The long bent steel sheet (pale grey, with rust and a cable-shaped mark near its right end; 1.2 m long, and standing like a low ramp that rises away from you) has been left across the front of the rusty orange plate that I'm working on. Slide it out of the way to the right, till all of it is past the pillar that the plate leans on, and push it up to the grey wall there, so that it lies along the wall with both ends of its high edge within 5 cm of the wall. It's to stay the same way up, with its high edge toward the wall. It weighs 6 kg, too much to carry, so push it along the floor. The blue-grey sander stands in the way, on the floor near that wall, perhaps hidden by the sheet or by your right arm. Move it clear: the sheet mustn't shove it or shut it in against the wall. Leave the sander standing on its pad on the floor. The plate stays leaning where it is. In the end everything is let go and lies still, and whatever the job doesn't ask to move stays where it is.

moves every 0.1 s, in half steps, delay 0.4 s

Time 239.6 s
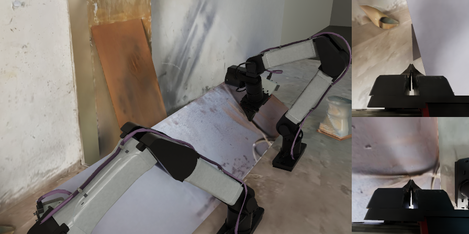C523 R564635568523583551567525430000 L428643397453540578585499552000

R566560459477506461500 L505502514497506494500
R566560459477506461500 L505502514499506496500
R566560459477506461500 L505502511499506496500
R566560459477506461500 L506504509497504497500
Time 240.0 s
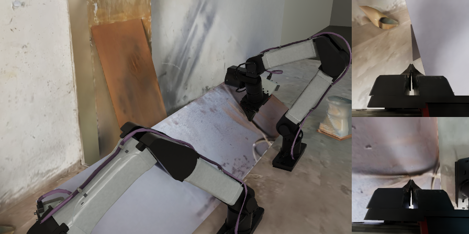C523 R564635568523583552567525430000 L428643397453540579585499552000

R566560459477506461500 L504504507497504497500
R566560459477506461500 L504504507497504497500
R566560459477506461500 L504504507497504497500
R566560459477506461500 L504504507497504497500
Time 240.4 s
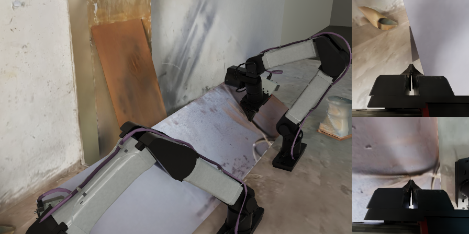C523 R564635568523583552567525430000 L428642398454540579586498551000

R566560459477506461500 L504504507497504497500
R566560459477506461500 L504504507496504496500
R566560459477506461500 L503504506497504497500
R567560460477506461500 L504502504
R566560459477506461500 L504502501
R566560459477506461500 L504502501
R566560459477506461500
